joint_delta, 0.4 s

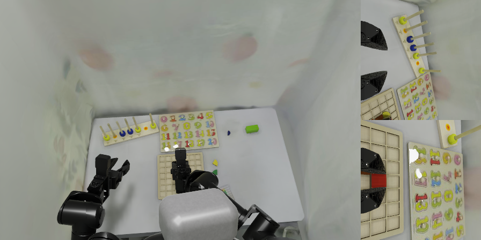R joints -26 -7 53 -84 -61 33 -57, 486 54 24, 64 7 -76, 9 -100 -1, 24. L joints 18 20 21 -145 27 73 -7, 422 304 188, 78 -14 -61, -18 -98 0, 39. Camera 3 19 1287, 50 3 -87, 3 -100 -1

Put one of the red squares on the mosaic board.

R497497506501498497499489 L500500500500500500500501
